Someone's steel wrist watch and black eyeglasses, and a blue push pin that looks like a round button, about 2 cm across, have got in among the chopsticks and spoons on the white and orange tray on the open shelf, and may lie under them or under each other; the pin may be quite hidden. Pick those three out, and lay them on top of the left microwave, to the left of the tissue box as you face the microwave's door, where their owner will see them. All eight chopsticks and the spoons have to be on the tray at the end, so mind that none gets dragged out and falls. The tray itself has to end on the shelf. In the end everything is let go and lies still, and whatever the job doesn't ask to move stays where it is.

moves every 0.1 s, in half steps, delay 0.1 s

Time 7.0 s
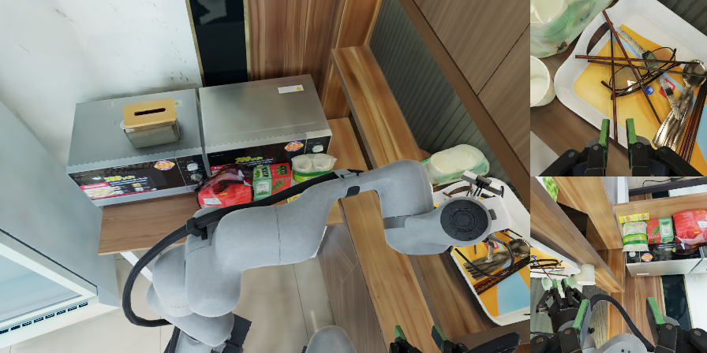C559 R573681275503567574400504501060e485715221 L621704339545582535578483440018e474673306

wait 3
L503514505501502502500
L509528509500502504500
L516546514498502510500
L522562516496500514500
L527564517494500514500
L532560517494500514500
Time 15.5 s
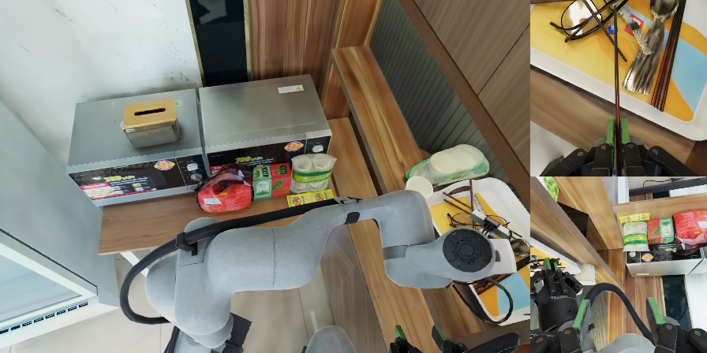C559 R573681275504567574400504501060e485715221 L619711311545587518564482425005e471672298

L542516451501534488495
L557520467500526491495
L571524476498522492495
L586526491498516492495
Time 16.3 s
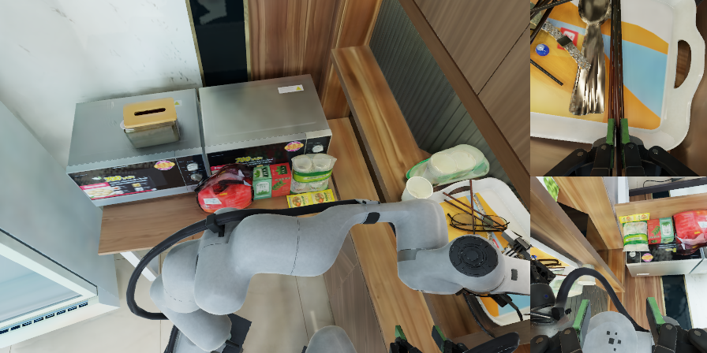C559 R573681275504567574400504501060e485715221 L636716306554584509545480413005e482677309

L574526520496498493495
L555522514499498494495
L540516511499496494495
L526506507500496496495
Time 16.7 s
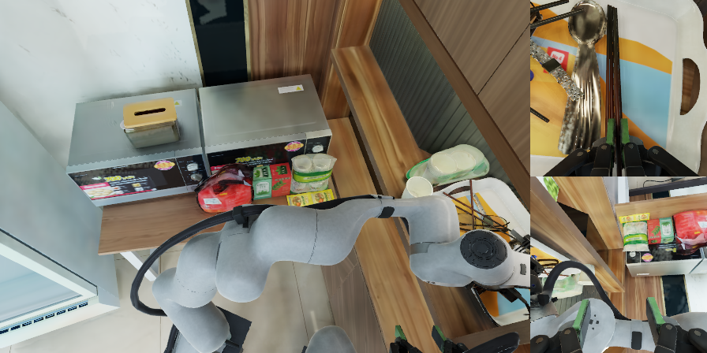C559 R573681275504567574400504501060e485715221 L644722308555584507544479413005e490682314

L517498502502494495495
L511492503502494495495
L508492503502494495495
L506494503502496495514
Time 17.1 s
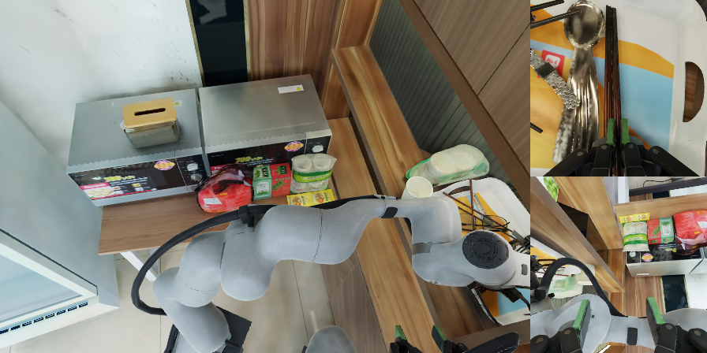C559 R573681275504567574400504501060e485715221 L646723308555583507544478413005e492683314

L507496505502496495513
L507496505502496495512
L505496504502496495500
L500482504503496496500
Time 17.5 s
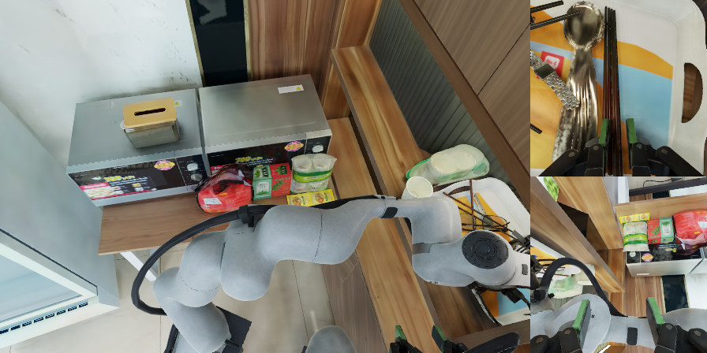C559 R573681275504567574400504501060e485715221 L646722308555583507544478413018e492683314

L495466503503496496500
L481444508505500497516
L470426511508502498516
L452424525514512501528
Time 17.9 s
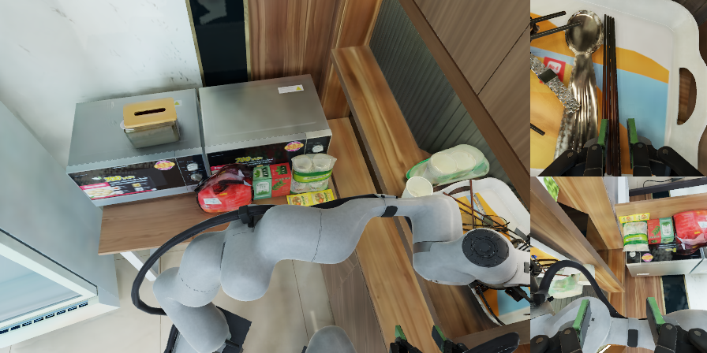C559 R573681275504567574400504501060e485715221 L646717309557582507543477413029e490682314

L436428538519520506519
L428446556520526508518
L427462568521528509509
L429484576521528509507
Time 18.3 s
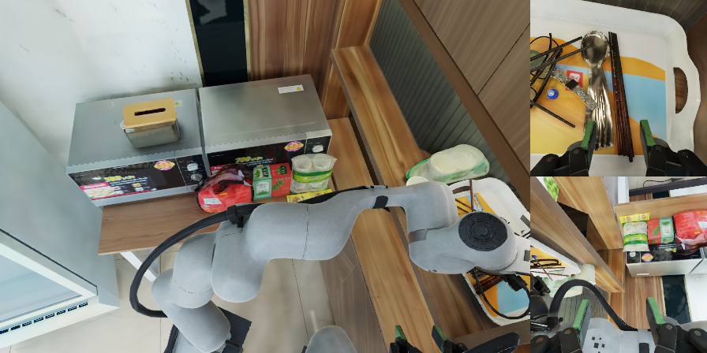C559 R573681275504567574400504501060e485715221 L640707316558581507533485407055e486680313

L431498579521530509500
L433506578519530510500
L436508579519532510500
L440506579518532509500
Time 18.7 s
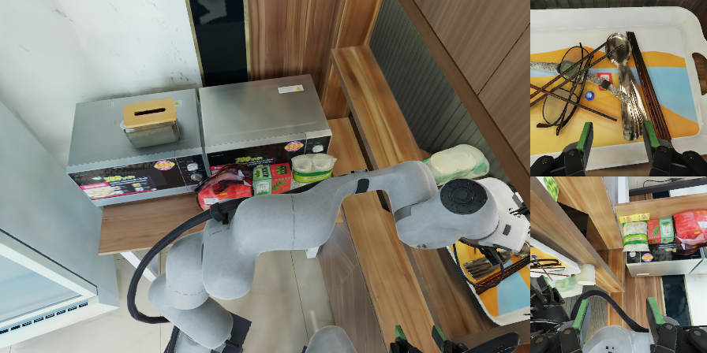C559 R573681275504567574400504501060e485715221 L634705329557582505518494402055e480677315

L444506575515532508500
L455506551513524507500
L459506542510522506500
L463506533508520507500
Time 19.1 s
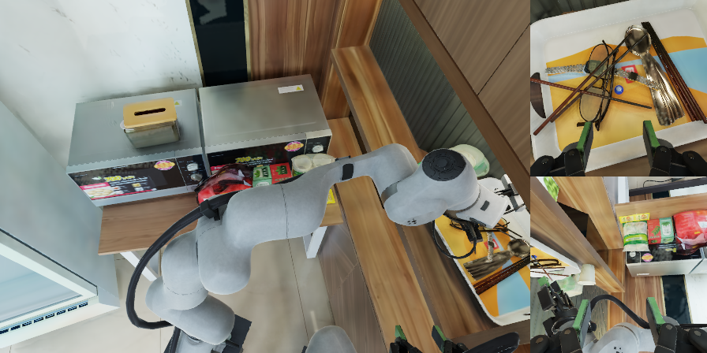C559 R573681275504567574400504501060e485715221 L629705341557582503505500400055e478677317

L466506529508518507500
L468504528507516505500
L474500516505512504500
L477500512503510505500
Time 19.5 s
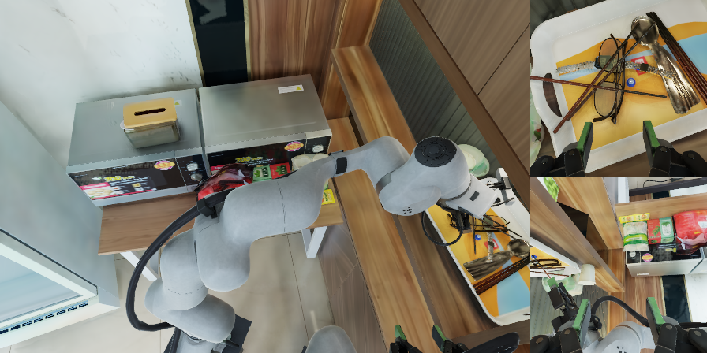C559 R573681275504567574400504501060e485715221 L627705346556583501497504400055e477677318

L478500509503510505500
L480498509500510504500
L481496510500510504500
L481496512499510503500
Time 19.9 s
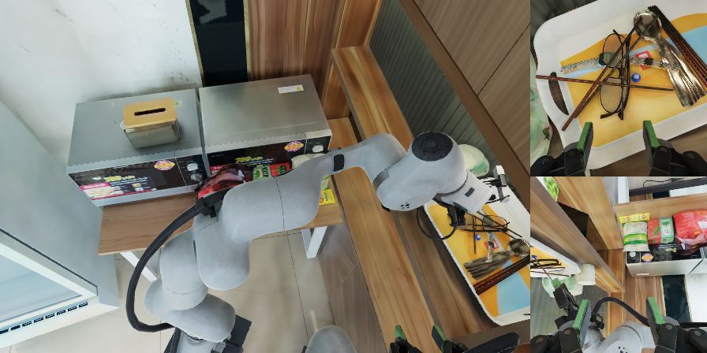C559 R573681275504567574400504501060e485715221 L625705349555583501494506400055e476677318

L483496511499510503500
L487498505499508503500
L488500499497506504500
L490500494496504502500
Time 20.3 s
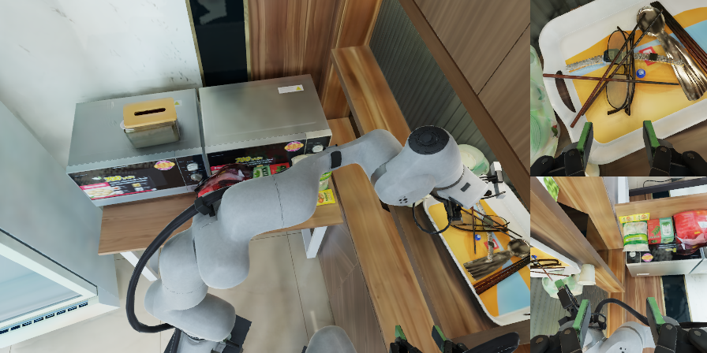C559 R573681275504567574400504501060e485715221 L624705351555584501491507401055e476677319

L492500493
L492500493
L493500495
L491500496
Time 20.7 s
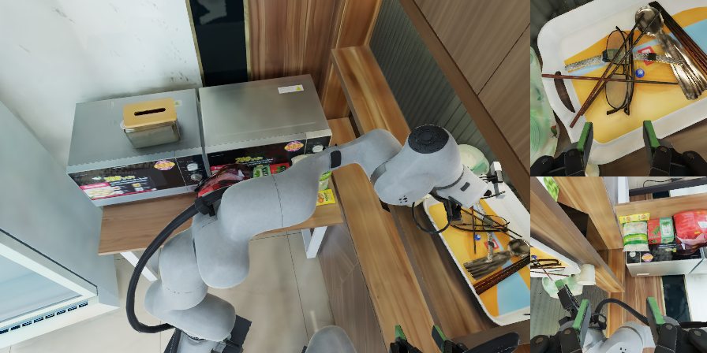C559 R573681275504567574400504501060e485715221 L624705350555584500490506401055e476677319

L494500497
L495500498
hold
hold
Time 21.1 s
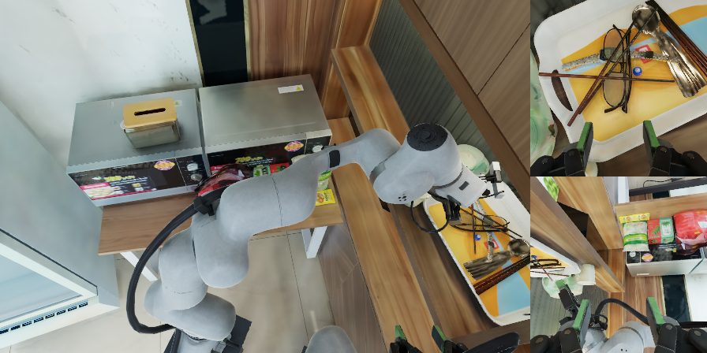C559 R573681275504567574400504501060e485715221 L623705350554584498489505401055e476677320

hold
L507512501
L516524501
L530542500
L543560500
L554570503
L558572503
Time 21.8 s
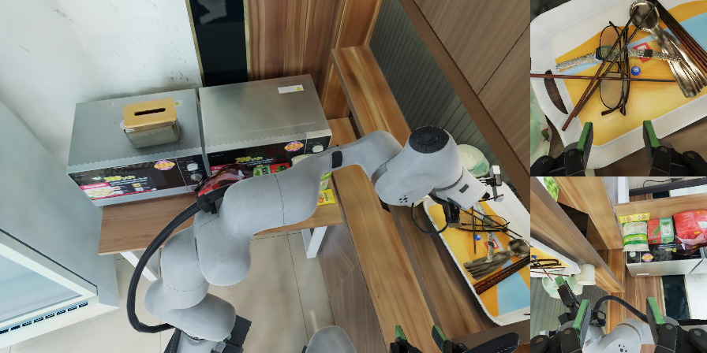C559 R573681275504567574400504501060e485715221 L626710349553585497487504401055e478678322

L556566504
L552560504
L543552504504496498500
L539546505504494498500
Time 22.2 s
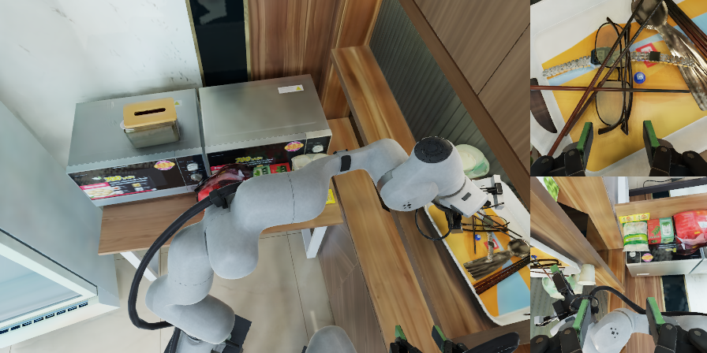C559 R573681275504567574400504501060e485715221 L631720349553585496487504401055e481681325

L532536506504494498500
L530528505504494495500
L525518505504494495500
L521512505504494495500
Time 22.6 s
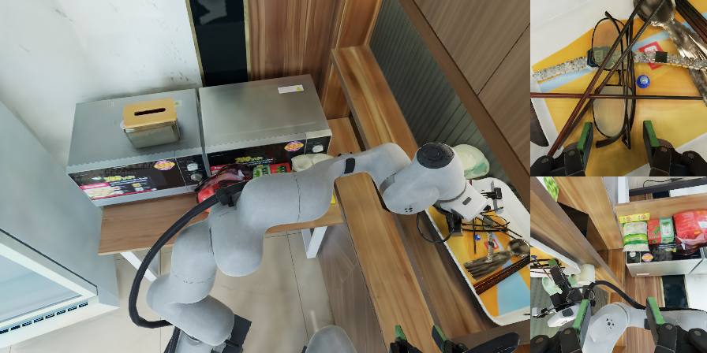C559 R573681275504567574400504501060e485715221 L633724349553585496486504401055e483683326

L517510502505494497500
L515508503505494497500
L515510503505494497500
L515510503504494498500
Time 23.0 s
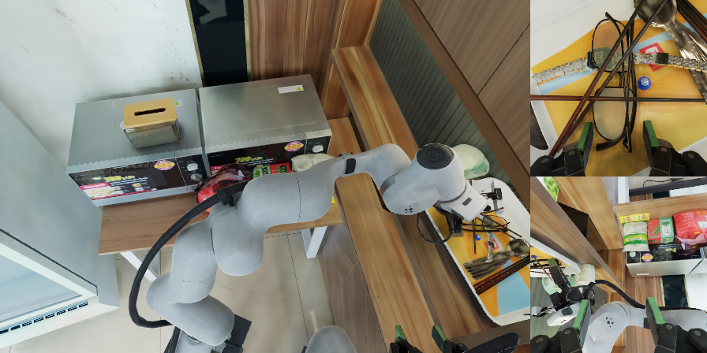C559 R573681275504567574400504501060e485715221 L634724350553585497487504401055e484683327

L512512501504496498460
L509512500502498499460
L504508503502498499460
L499508503500498500460
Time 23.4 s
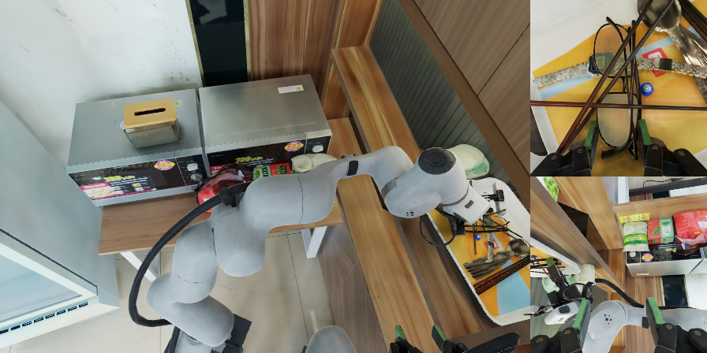C559 R573681275504567574400504501060e485715221 L636725349554584498488506401042e484684326

L499508503500498500460
L499508503500500500460
L497502499500498500490
L498496496497496499490
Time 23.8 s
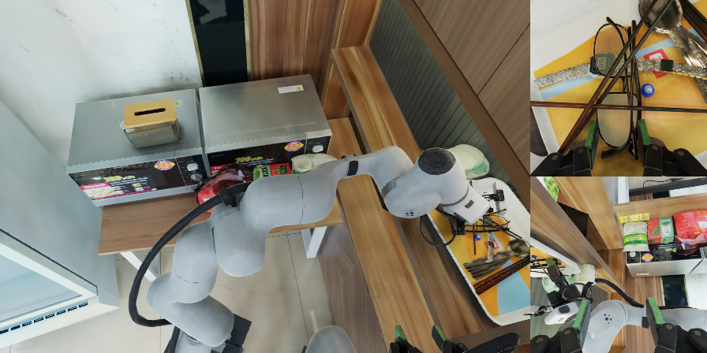C559 R573681275504567574400504501060e485715221 L636725350554584499489505401042e484684326

L500490482491486496490
L502484470484480491490
L503482453479472486490
L500478444475468484490
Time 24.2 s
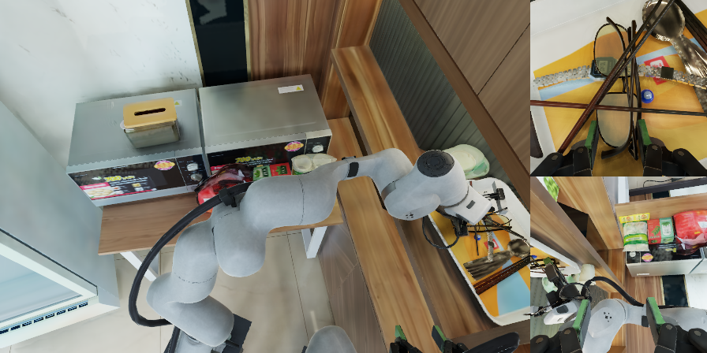C559 R573681275504567574400504501060e485715221 L638724347558582498497499400042e484683325

L494478438475466482490
L491478437475464482490
L486480435471470484490
L482480432470474486490
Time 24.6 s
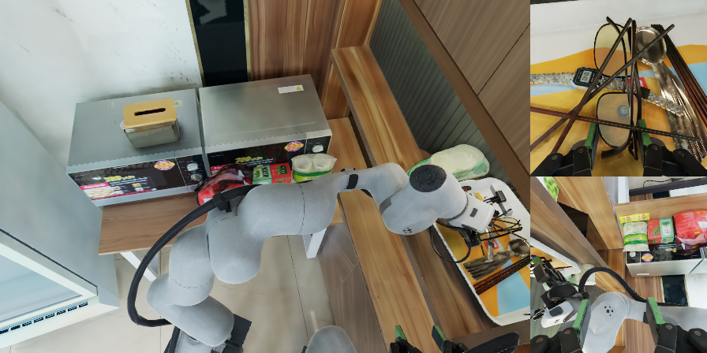C559 R573681275504567574400504501060e485715221 L641722337567574496513483402042e481680321

L482478432468480487490
L482474432469484489490
L485470433469486489490
L485466433469488489490
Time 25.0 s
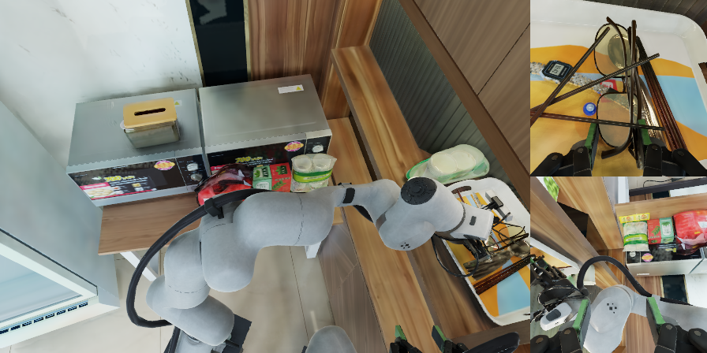C559 R573681275504567574400504501060e485715221 L641719327572569490518468407042e479677317

L484468431472486490490
L482470432472486490490
L481476431473484492490
L479480430476484492490
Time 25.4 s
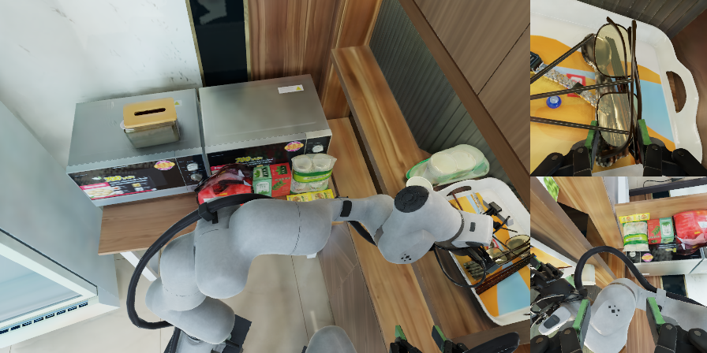C559 R573681275504567574400504501060e485715221 L641715317576562483520452414042e477676313

L481484431477482499490
L482484432480484504490
L484486452487486505490
L489482458488488507490
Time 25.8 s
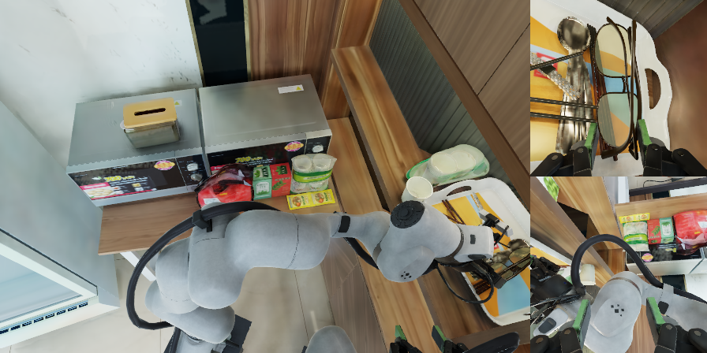C559 R573681275504567574400504501060e485715221 L640713307578560481525443421042e475674309

L491484462489490508490
L494486463489492510490
L494486467492494511490
L495484478496496509490
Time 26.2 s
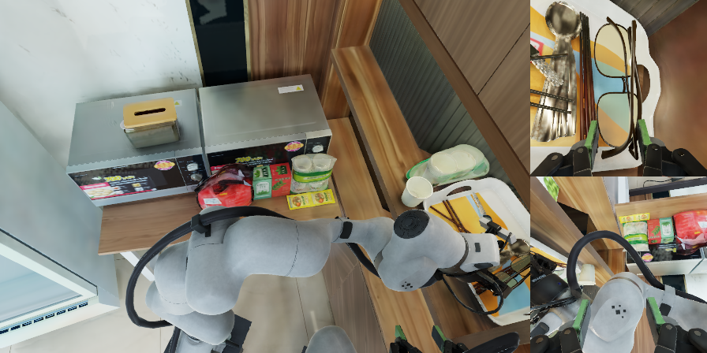C559 R573681275504567574400504501060e485715221 L640713301577561481530440426042e475674307

L495482482496498509490
L494480485496498509490
L495480482496498509490
L496480480495498507490
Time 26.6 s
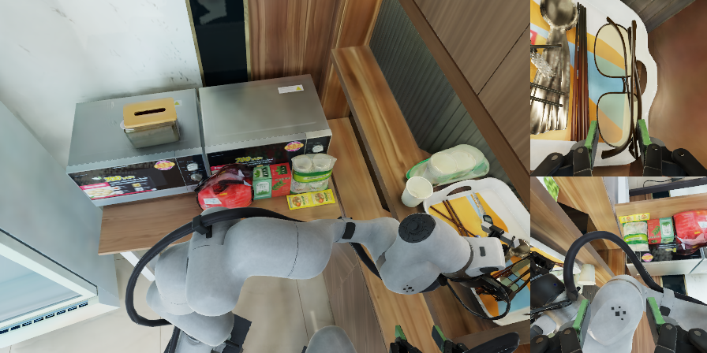C559 R573681275504567574400504501060e485715221 L640713299575563481533439428042e475674306

L497480477495498507490
L497482481497500506490
L496484488498500505490
L496484493
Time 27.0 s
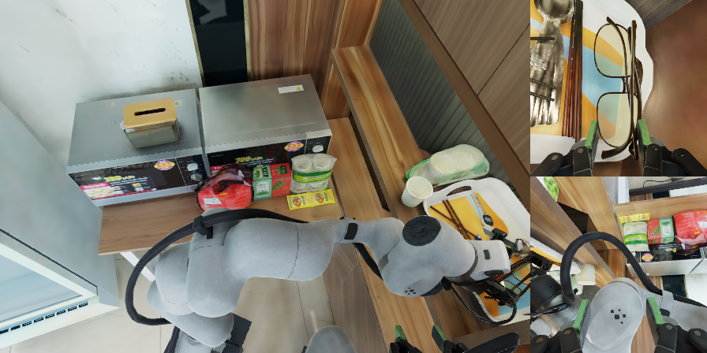C559 R573681275504567574400504501060e485715221 L640712296574564480535438430042e475674306

L496486497
L496486497
L495486496
L498486496
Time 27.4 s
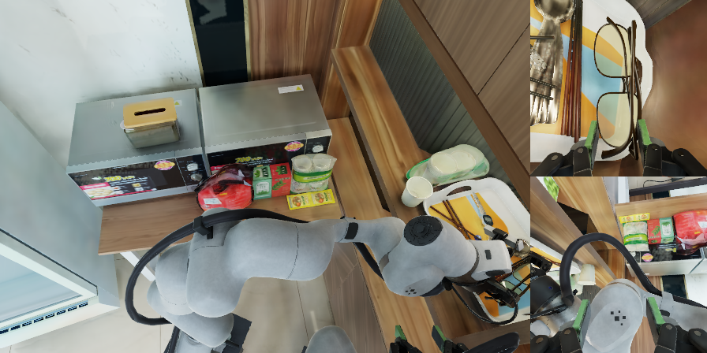C559 R573681275504567574400504501060e485715221 L640711296574565480536438430042e475674306

L498490496
L497496499
hold
hold
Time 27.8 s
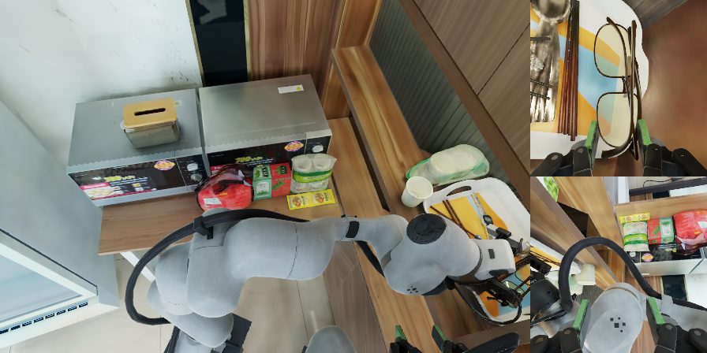C559 R573681275504567574400504501060e485715221 L639710296573565480536438430042e475674306

hold
L492490563503492501490e493498499
L461456722513474502490e475492500
L462456715513476502490e475492500
L397408866521458505490e457486496
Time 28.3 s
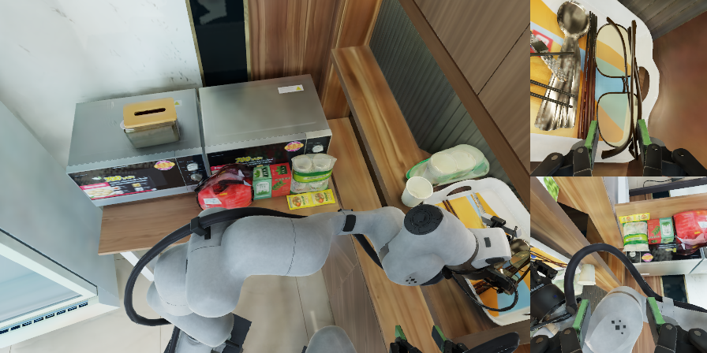C559 R573681275504567574400504501060e485715221 L637707316574567489543442431042e473673306

L411426764515472503490e467490493
L322378861522458504490e453486480
L358410745515472503490e465490480
L271368799521462505490e457488471
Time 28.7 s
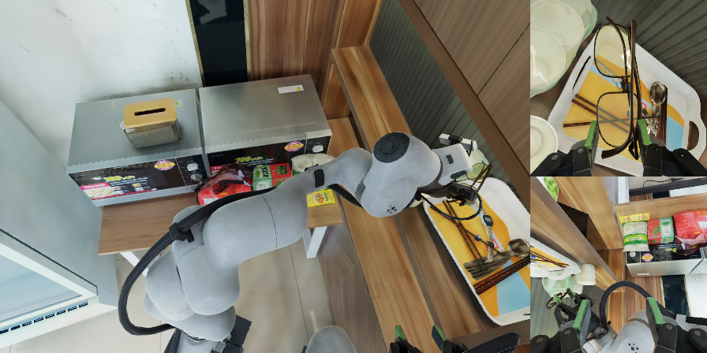C559 R573681275504567574400504501060e485715221 L617692368572569512559449437042e468671305

L333408693515476503490e470492477
L284390700516472505490e469492471
L314410648513478502490e477494474
L373442594508488503490e486496482
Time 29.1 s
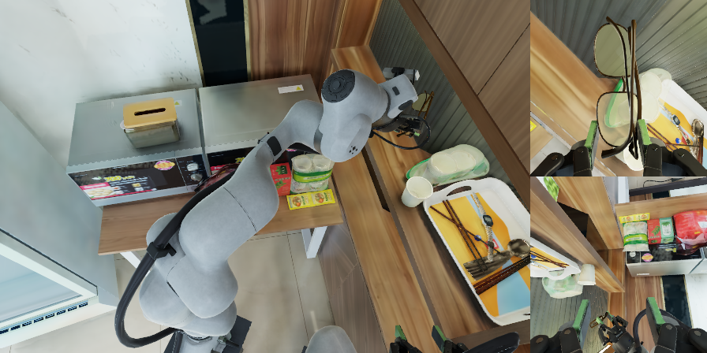C559 R573681275504567574400504501060e485715221 L585674401566568531571456445042e463670302

L439476543
L494506506
L516518496499508498490
L515518499499508498490
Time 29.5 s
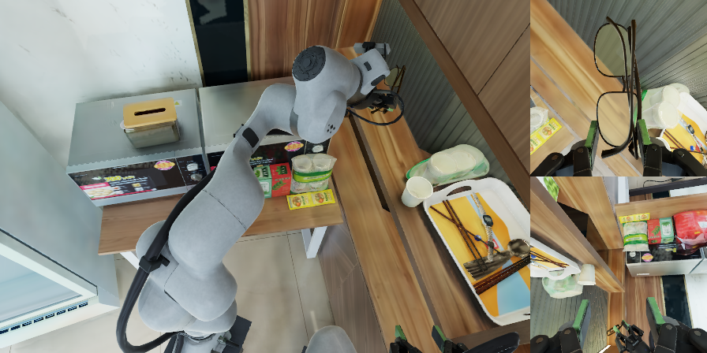C559 R573681275504567574400504501060e485715221 L576669406564568535574458447042e461670299

L510518506499506498490
L506514511
L503508510
L502500508
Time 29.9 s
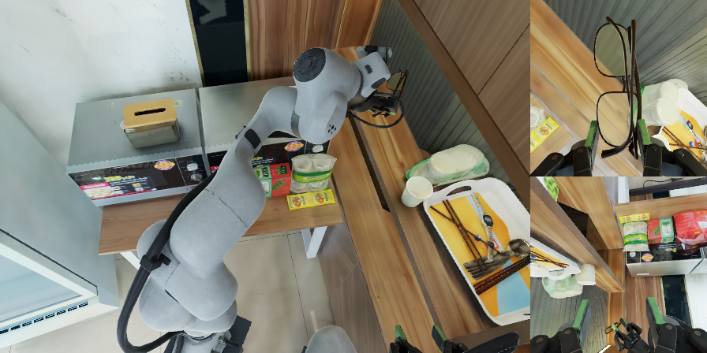C559 R573681275504567574400504501060e485715221 L577671406565569532572457445042e462670300

L502496504
L503494501
L502496499
hold
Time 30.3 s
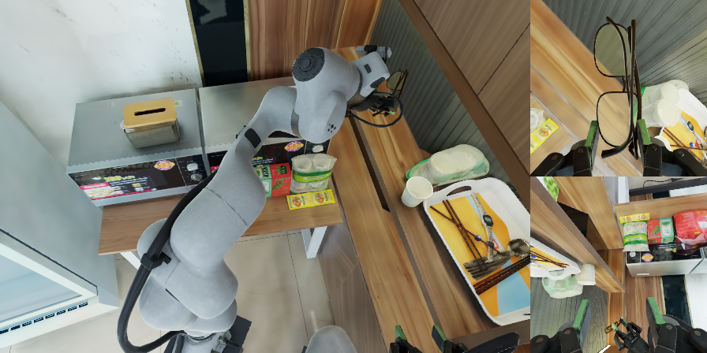C559 R573681275504567574400504501060e485715221 L578671406566568533572457445042e462670300

hold
L473504530501496502490e497500506
L399516612501486506490e491502530
L276540722502470512490e478504561
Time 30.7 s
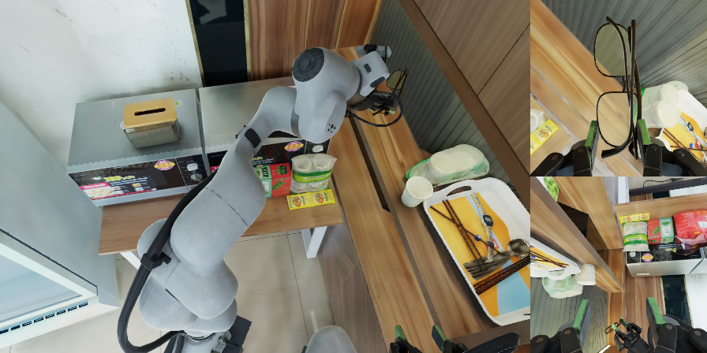C559 R573681275504567574400504501060e485715221 L575671409565568534573457446042e461670302

L296540700501474511490e481504558
L185570757498466517490e465508584
L280556666494478514490e476508565
L145580701493466522490e452514584
